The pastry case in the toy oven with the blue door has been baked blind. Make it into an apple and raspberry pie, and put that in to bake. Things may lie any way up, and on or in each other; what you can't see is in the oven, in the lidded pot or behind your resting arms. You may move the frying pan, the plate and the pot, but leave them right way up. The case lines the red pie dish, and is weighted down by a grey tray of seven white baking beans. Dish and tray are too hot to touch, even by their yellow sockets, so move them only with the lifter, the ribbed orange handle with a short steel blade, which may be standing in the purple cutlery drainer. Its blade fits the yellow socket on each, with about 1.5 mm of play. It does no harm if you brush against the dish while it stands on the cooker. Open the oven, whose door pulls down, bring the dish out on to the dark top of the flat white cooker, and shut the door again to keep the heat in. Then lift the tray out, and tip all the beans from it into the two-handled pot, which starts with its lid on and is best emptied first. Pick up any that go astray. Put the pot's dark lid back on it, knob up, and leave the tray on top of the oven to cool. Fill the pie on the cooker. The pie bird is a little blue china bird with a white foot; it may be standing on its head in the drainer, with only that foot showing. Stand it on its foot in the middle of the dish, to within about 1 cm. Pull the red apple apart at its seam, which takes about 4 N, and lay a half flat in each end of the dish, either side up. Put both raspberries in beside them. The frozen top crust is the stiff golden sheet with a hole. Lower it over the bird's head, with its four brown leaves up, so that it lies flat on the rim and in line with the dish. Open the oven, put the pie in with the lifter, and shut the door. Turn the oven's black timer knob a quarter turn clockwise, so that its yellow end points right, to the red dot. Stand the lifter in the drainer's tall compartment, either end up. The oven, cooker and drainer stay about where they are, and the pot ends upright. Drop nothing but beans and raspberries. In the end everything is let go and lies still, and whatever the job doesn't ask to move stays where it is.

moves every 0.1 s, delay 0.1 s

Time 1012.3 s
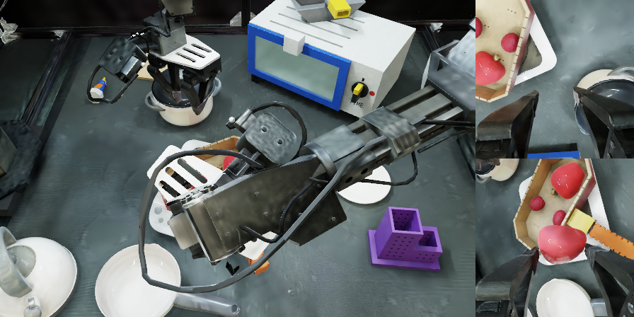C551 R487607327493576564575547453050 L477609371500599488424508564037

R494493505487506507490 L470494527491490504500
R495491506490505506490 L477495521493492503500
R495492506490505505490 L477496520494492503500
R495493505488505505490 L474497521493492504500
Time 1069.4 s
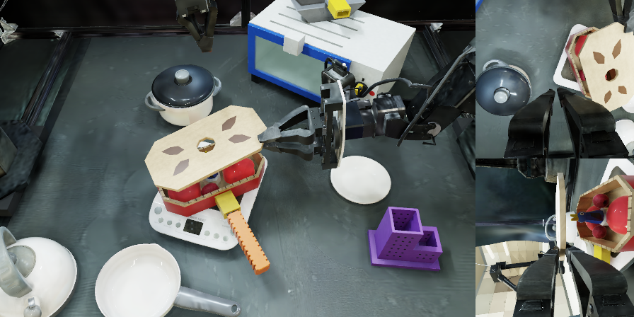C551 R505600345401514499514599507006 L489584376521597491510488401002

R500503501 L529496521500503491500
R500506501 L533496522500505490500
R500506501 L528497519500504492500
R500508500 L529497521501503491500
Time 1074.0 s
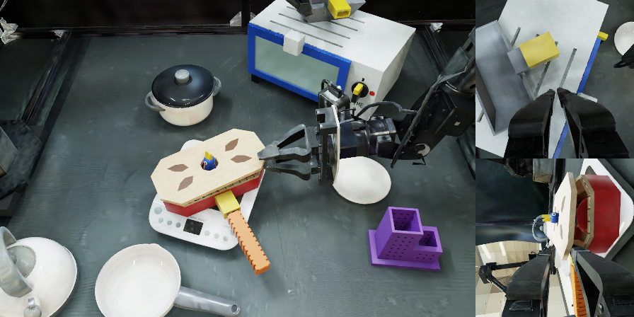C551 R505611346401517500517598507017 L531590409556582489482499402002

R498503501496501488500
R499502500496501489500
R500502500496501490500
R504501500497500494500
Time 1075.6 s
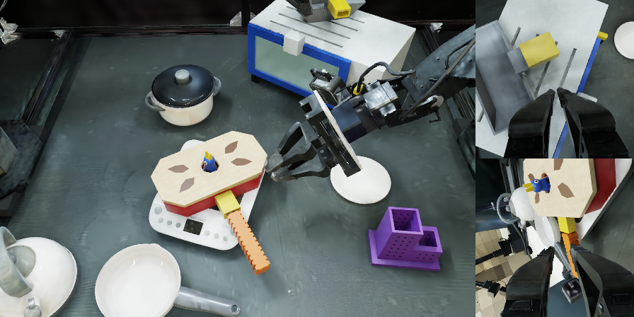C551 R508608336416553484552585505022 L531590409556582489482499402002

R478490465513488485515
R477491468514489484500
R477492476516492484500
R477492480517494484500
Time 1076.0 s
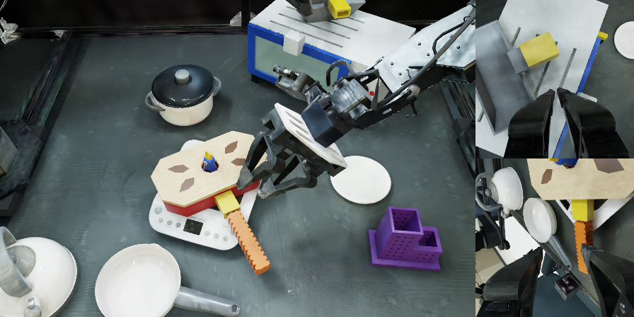C551 R500605326429568484565573523041 L531590409556582489482499402002

R479493487519497486500
R481493492519500488500
R484493495520503490500
R487495498521504491500
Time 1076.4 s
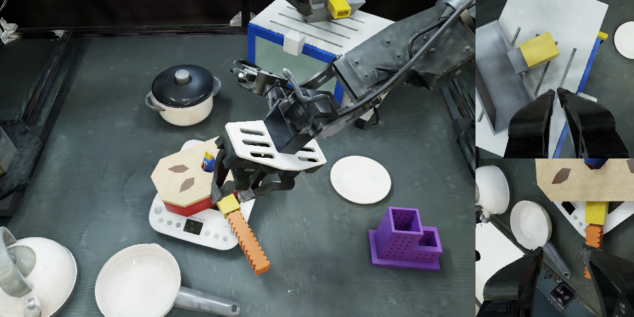C551 R493604323442581500575554537041 L531590409556582489482499402002

R490495498522506493500
R493497499522507494500
R497499499522507495500
R500500498522507495500
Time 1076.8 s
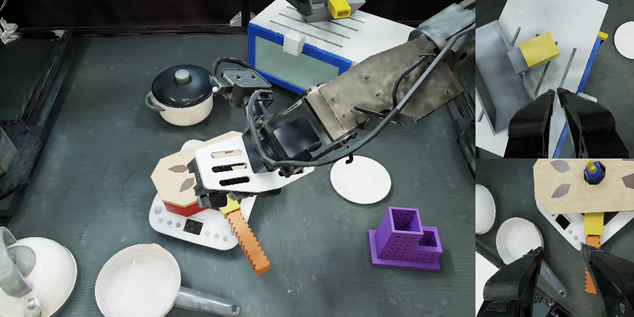C551 R490605323451584525583536542041 L531590409556582489482499402002

R504503497522507496500
R507504494523506497500
R512506490523505498500
R515508487523504498500
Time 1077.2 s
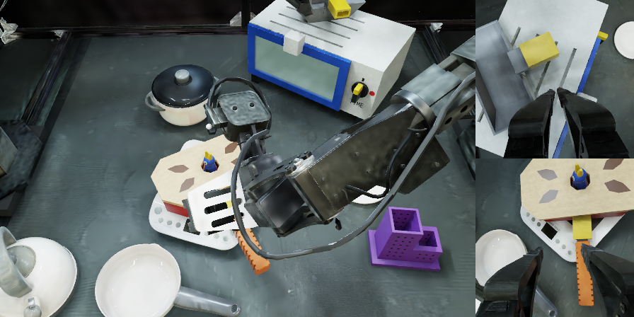C551 R492609323460577550589520541041 L531590409556582489482499402002

R515508486521503499500
R514506486518501500500
R512504487515500501500
R509501489511500501500
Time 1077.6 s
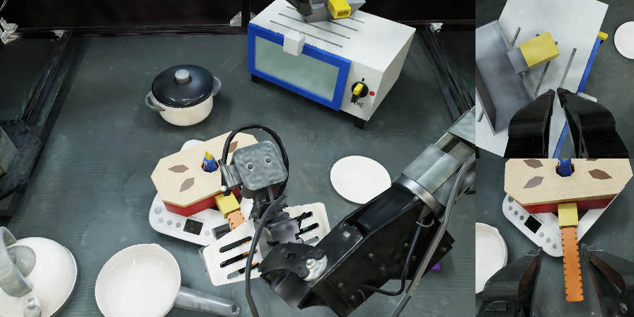C551 R497615319464565567591507542041 L531590409556582489482499402002

R507498491509500502500
R505498493507500502500
R505497493506499502500
R504496492505499502500
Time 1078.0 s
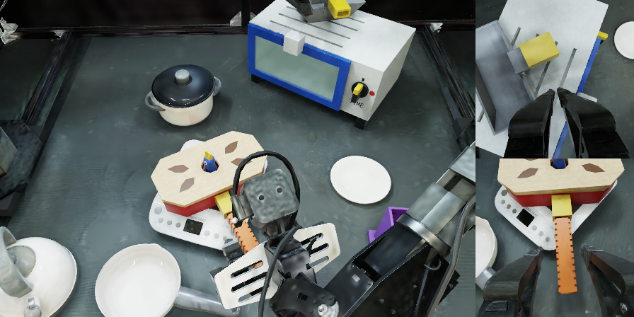C551 R500618318465559573591502542041 L531590409556582489482499402002

R504497491506499502500
R505497491506499502500
R504495493504500503500
R502493494502500503500
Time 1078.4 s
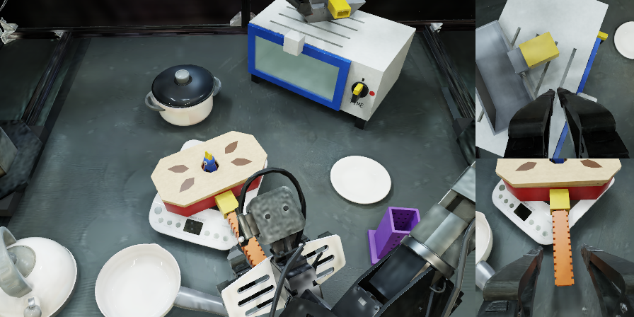C551 R501620316465555576590500543041 L531590409556582489482499402002

R500492495501500503500
R499491496
R500491496
R500492497
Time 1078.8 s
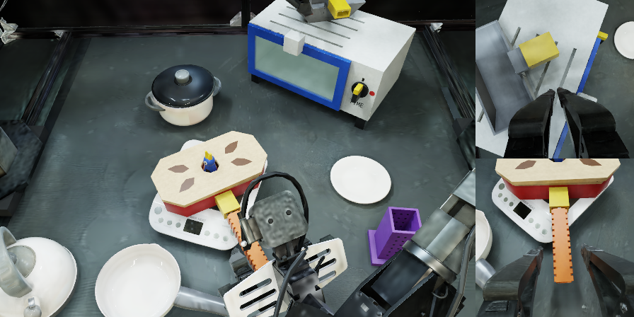C551 R502620316465554576591500542041 L531590409556582489482499402002

R500493497
R500494497
R499496499
R499496499
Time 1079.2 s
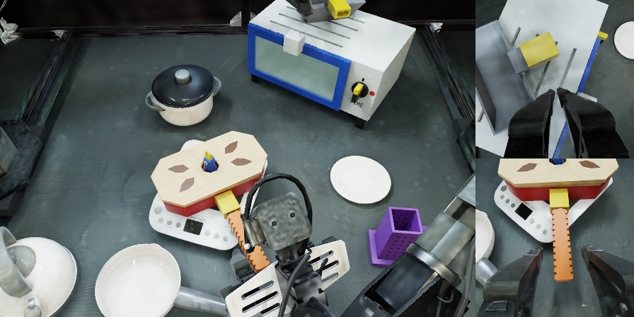C551 R502619315464553577590501543041 L531590409556582489482499402002

R499497500
R499497500
R499497500
R500498501
R500498501
R500498500
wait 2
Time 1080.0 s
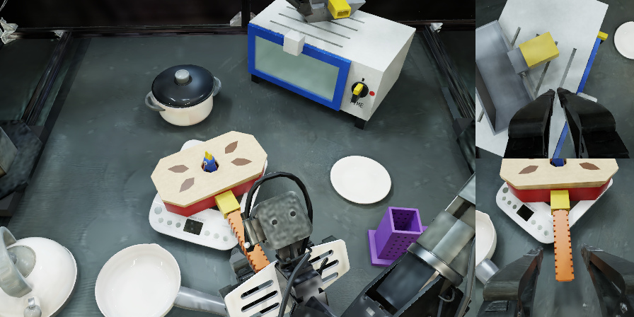C551 R502618315463553577590501543041 L531590409556582489482499402002

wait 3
R499505507501499499500 L498507498
R498510513 L496514497
R495513518502499498500 L496516496
R494514522 L495516496
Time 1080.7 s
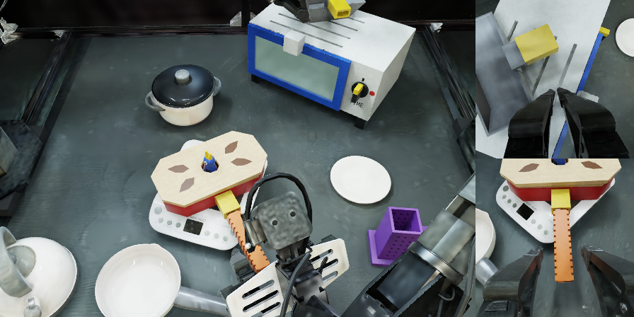C551 R501619316462553576590501544041 L530594409556582489483499402002

R493513523 L497509497
R493514521 L499502497
R496510514 L501498498
R499508509 L501497498
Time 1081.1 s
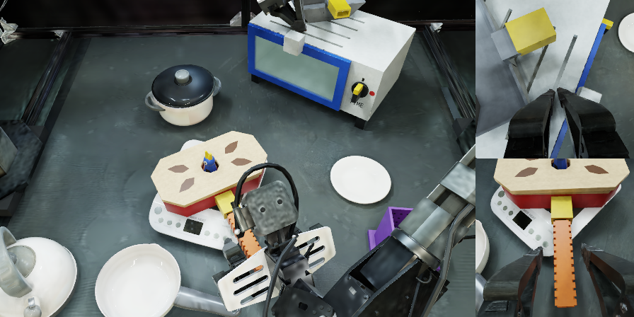C551 R499622321462553576590501544041 L529598409556582489483499401002

R501508506 L495497491501500500500
R501507505 L489496483501500501500
R501507506 L484499474501501503500
R501507506 L481505467500501505500
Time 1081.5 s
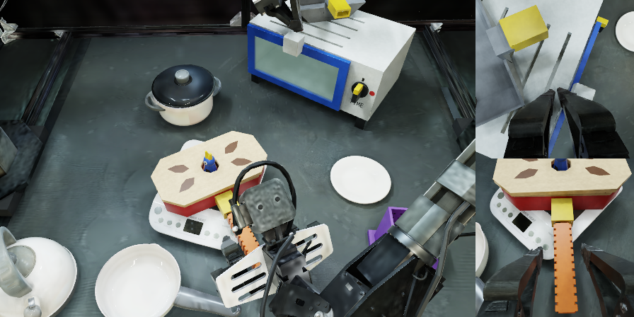C551 R498622322462553576590501545041 L526596406556582491484500401002

R501507505501500499460 L480513465501501507500
R501506503501500499460 L481517465501501507500
R501505501501500499472 L482523468501501507500
R501504500501500499481 L483528471501501507500
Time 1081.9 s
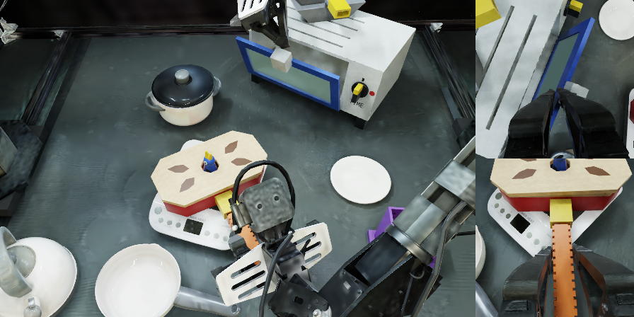C551 R498623323462552576590500545021 L520599396551586492484500401002

R501503500500500499480 L483531474501501507500
R501501499500500500480 L484533477501501507500
L485534478501501508500
L487534480501500508500
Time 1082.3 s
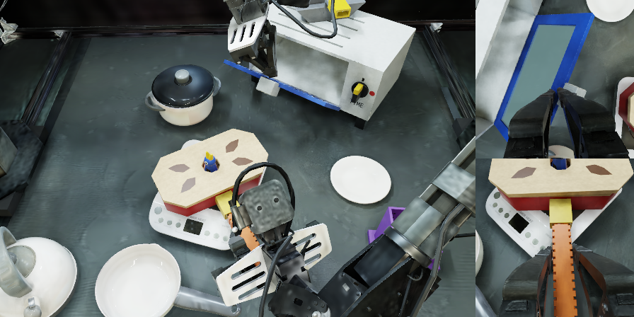C551 R498623323462552577590500544021 L514608388544589492483500401002

L490526487501500506500
L493526490501500505500
L494527492500500505500
L494529493500500506500
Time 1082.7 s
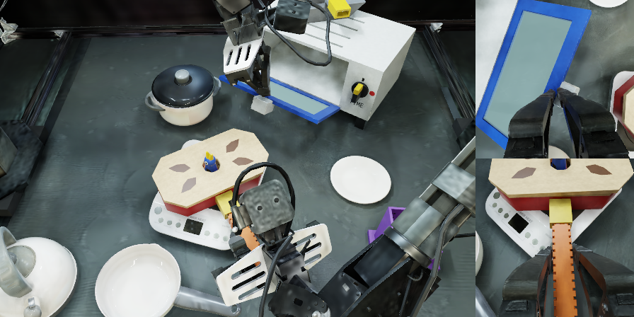C551 R498623323462552577590500544021 L512614383541591493483500401002

L495527494500501506500
L496522496500501505500
L496520497500500504500
L496520497500500504500
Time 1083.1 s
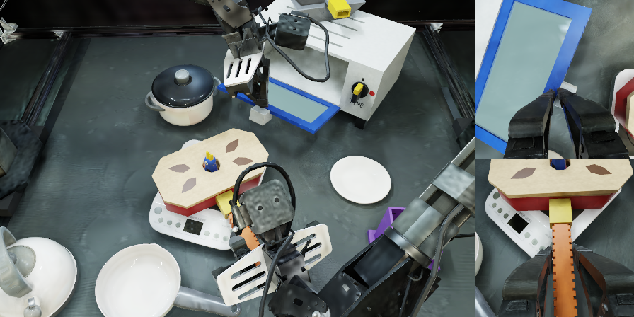C551 R498623323462552577590500544021 L511619382538592493483500401002

L496520498500500504500
L496521498500500504500
L496520498500500504500
L496519498500500504500
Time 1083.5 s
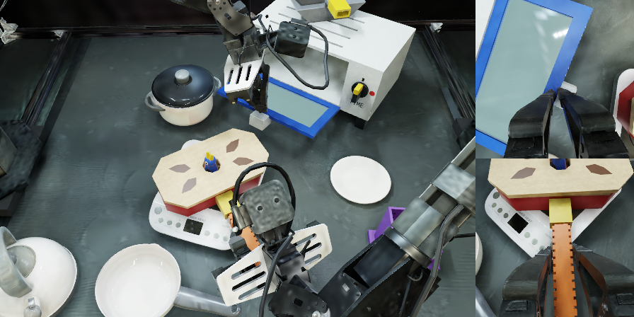C551 R498623323462552577590500544021 L510622382536593494483500401002

L497516499500500503500
L497513498500500503500
L497512499500500503500
L497512500
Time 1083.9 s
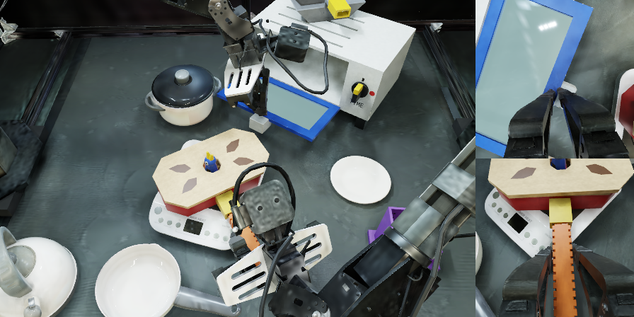C551 R499624323462552577590500544021 L510623381536593494483500401002

L497512499500500503500
L498508498
L499505499
L499503500
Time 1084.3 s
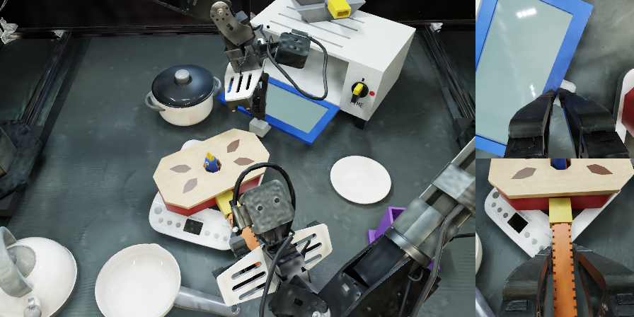C551 R499624323462552577590500544021 L510625381534594494483500401002

hold
hold
hold
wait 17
R500500501500500500514 L500490499
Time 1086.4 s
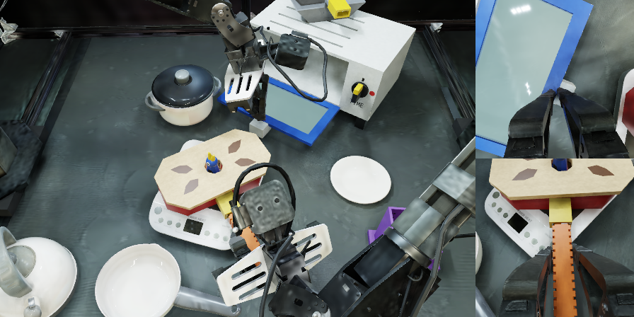C551 R499624323462552577590500544021 L510626381534594494483500401002

R500500500500500500514 L500480500
R500500501500500500512 L496468507500498500500
L497456514500496498500
L498457516500496496500
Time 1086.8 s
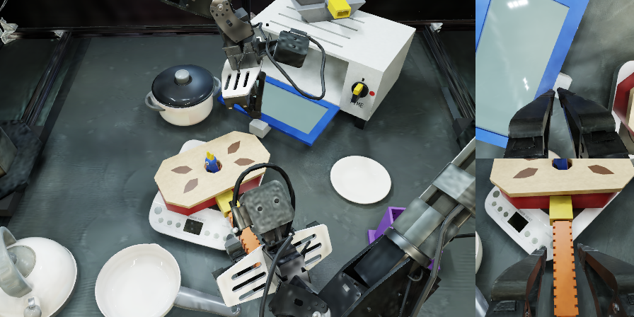C551 R499624323462552577590500544033 L507623381530595493483498401002

L494463527501493496500
L490469533501492496500
L488470537501491496500
L484473539501490497500
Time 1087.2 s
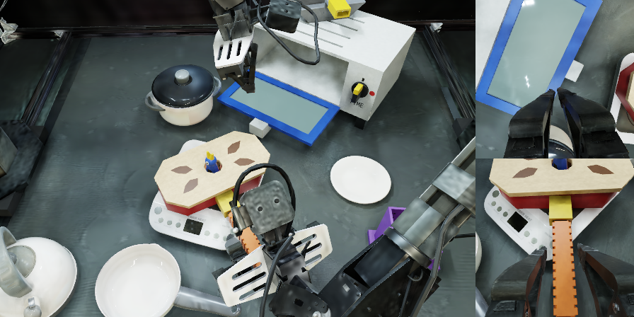C551 R499624323462552577590499544033 L504613389532595496490499400002

L482475539501490498500
L481477537500490499500
L483477536500491498500
L485478532501492498500
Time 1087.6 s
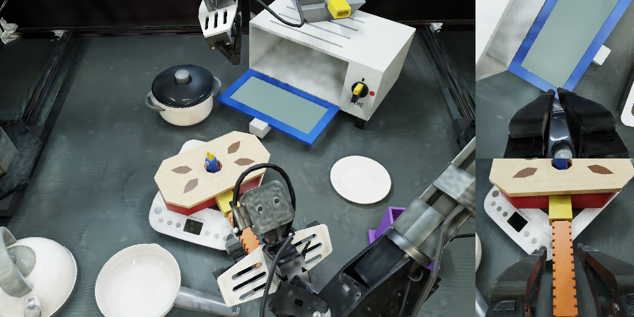C551 R499624323462552577590499544033 L498608401532595499502499400002

L490478527501493497500
L492479522501494497500
L495481518501495497500
R499499500499500499500 L497482516502496497500
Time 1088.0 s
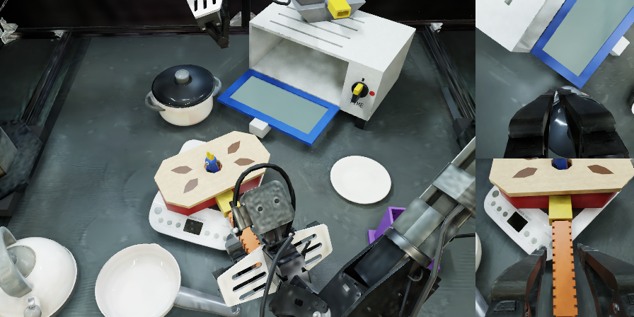C551 R499624323462552577590499544033 L492605409531595501509498400002

R499500501498500499500 L498483514502497497500
R499500500497500499500 L499484512502497497500
R499498501496501499500 L499484512501497497500
R499498502496501499500 L499484512501497497500
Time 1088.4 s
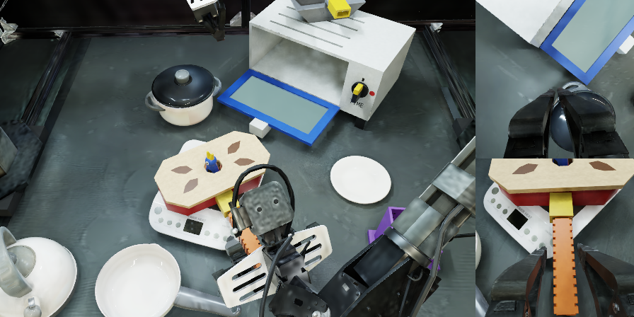C551 R499625323463554576590499545033 L491604413531595502512499401002

R499496501497500500500 L500484511501498496500
R498497502495500499500 L501486509502498496500
R498497501493500499500 L502486506502499496500
R498497502492501498500 L502488505502500497500
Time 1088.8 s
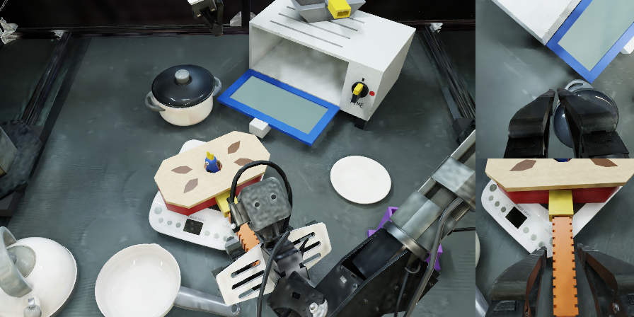C551 R499625323464557573590500544033 L490603415531595503514498401002

R498498504492501498500 L503488504502500497500
R499498502494500499500 L503488504501500497500
R499497501496500500500 L502489504501500497500
R499496500 L502490504
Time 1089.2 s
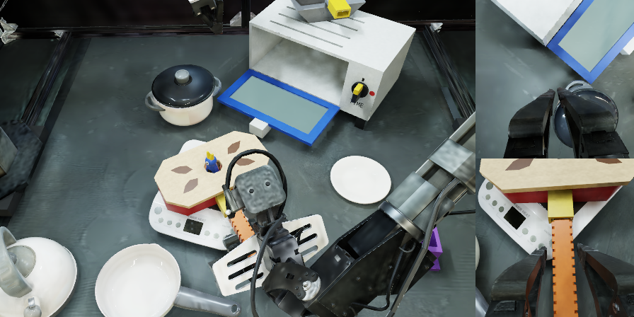C551 R498626323465563569590501544033 L490602415532595503514498401002

R499496500 L501494503
R499495500 L501497501
R498495500
R499496500
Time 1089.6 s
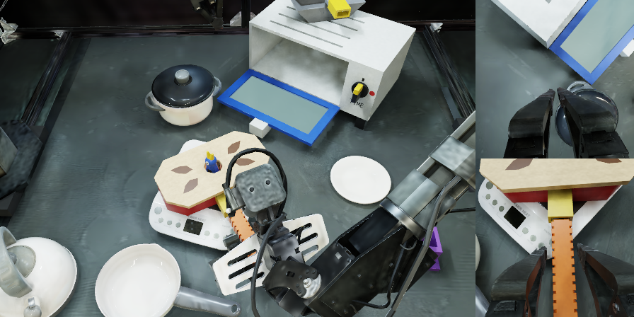C551 R498625323465564569590502544033 L490600416534594504515499401002

R499498501
R499499501500500500467
R499500500500500500467
R500499499500500500480
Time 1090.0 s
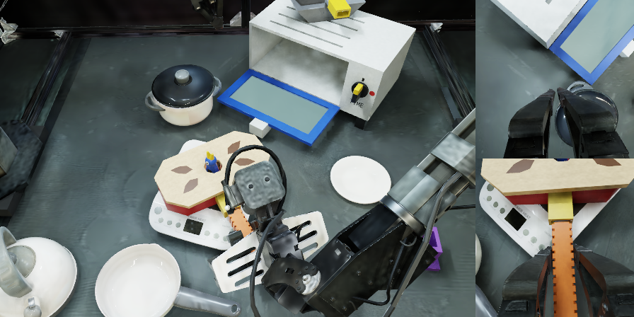C551 R498625324465564568590502544021 L490600416534594504515499401002

R500500499500500500480
R500500499500500500480
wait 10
R499493500502500501490
R500487500504500502490
R500481507504504502490
R499478513504507503490
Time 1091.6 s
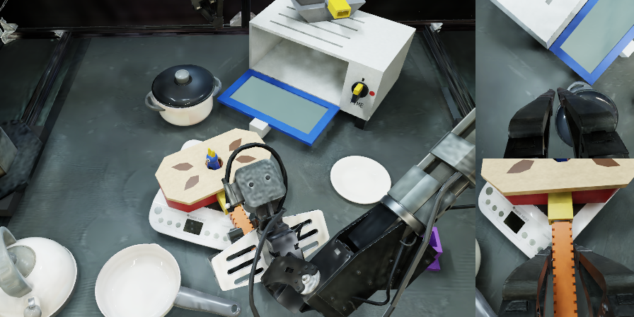C551 R499623324467563570591501542021 L490600416534594504515499401002

R499477519503512502490
R499478525501515502490
R499479531501518501490
R499480532501518501490
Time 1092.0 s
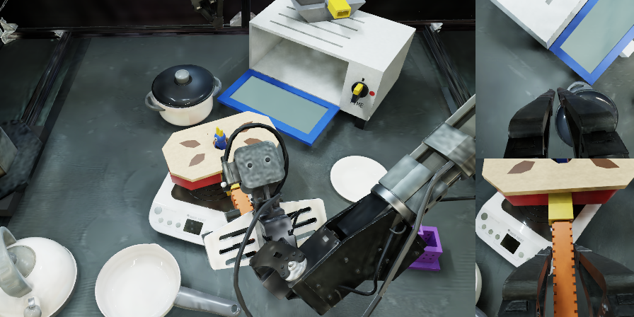C551 R499617330476561576595501530021 L490600416534594504515499401002

R500480530501518501490
R502484528500517500490
R502486528501517500490
R502489529501517500490
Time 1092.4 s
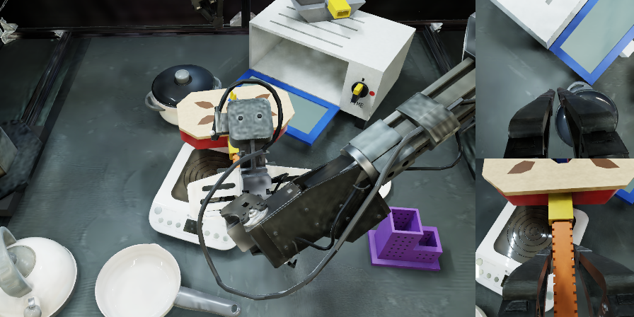C551 R499610340491561579600502509021 L490600416534594504515499401002

R502491530501518500490
R502493530501518499490
R502496529501518499490
R502499529501518500490
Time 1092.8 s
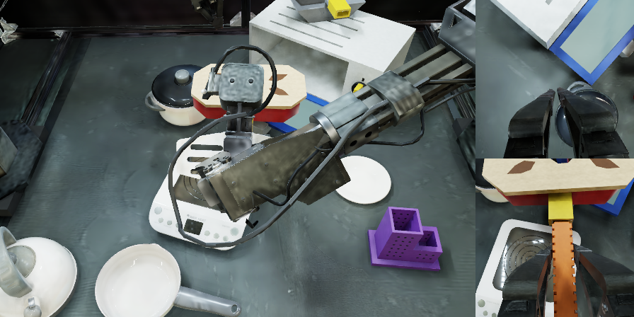C551 R499606349507561579599502489021 L490600416534594504515499401002

R502503528501518500490
R502506529501518500490
R502510528501518499490
R503514529501518499490
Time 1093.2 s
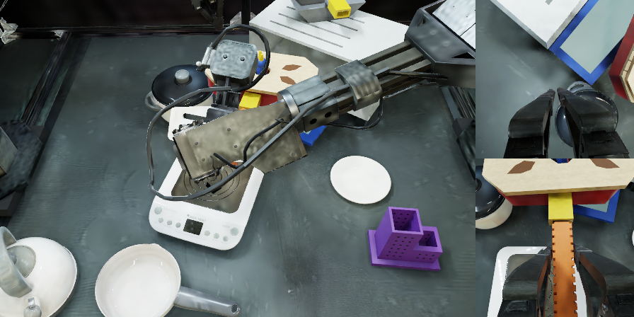C551 R500606358523562575595502469021 L490600416534594504515499401002

R503517525502516499490
R502519521501513500490
R502517516501511499490
R501514513501508500490
